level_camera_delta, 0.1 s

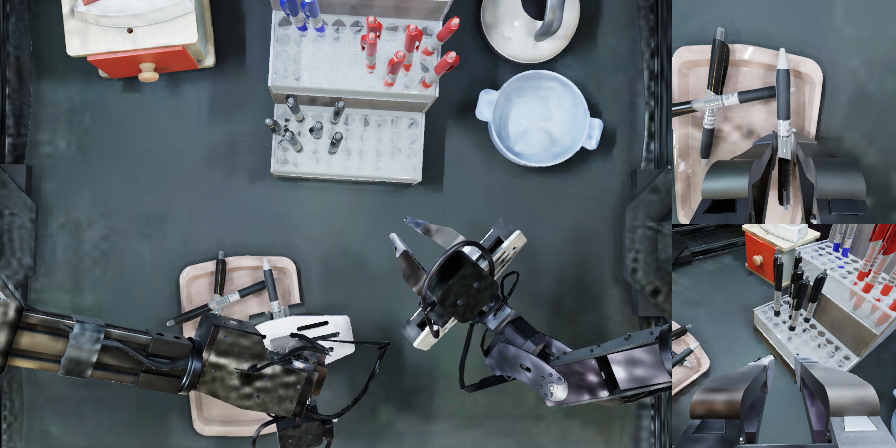R 81 695 6, -63 45 63, 67 -11 74, 16. L -64 815 -96, -14 98 14, 97 11 21, 7. Camera 852, 1 100 2, 100 -1 0

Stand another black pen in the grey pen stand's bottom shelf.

R496510469498494490499 L503474500497491488493
